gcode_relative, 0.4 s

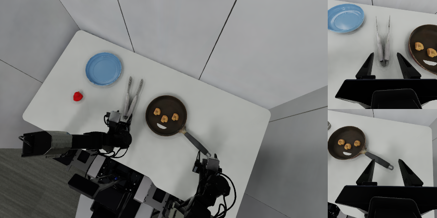R 288 -335 139, 81 17 -57, 22 -98 2, 66. L 299 89 70, 83 16 -54, 20 -98 1, 67. Camera 230 -167 939, 20 10 -97, 43 -90 -1

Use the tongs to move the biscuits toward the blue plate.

T1 G91 G1 X0.0 Y0.0 Z0.0 A0.1 B0.1 C0.1 S66.7
T2 G91 G1 X42.8 Y6.8 Z-38.1 A0.0 B-0.5 C0.9 S67.1
